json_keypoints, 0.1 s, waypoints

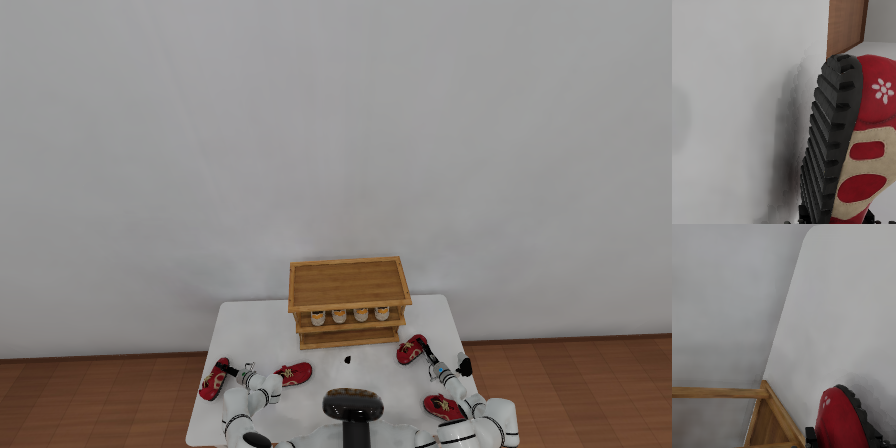R 417 -359 48, 86 21 -46, -38 -33 -87, 45. L 381 508 49, 45 77 -45, 3 50 87, 43. Camera -85 46 1366, 70 -4 -72, -6 -100 -1
{"right": {"points": [313.2, -385.0, 102.9, 429.0, -348.5, 76.0, 404.4, -370.0, 19.7]}, "left": {"points": [326.9, 416.0, 103.5, 382.3, 523.6, 76.3, 380.5, 492.3, 21.7]}}

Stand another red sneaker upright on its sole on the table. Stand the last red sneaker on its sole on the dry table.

{"right": {"points": [313.3, -384.9, 102.5, 431.7, -346.8, 81.6, 402.7, -372.1, 14.5]}, "left": {"points": [327.4, 416.6, 102.5, 383.0, 527.2, 80.4, 380.8, 489.9, 15.4]}}
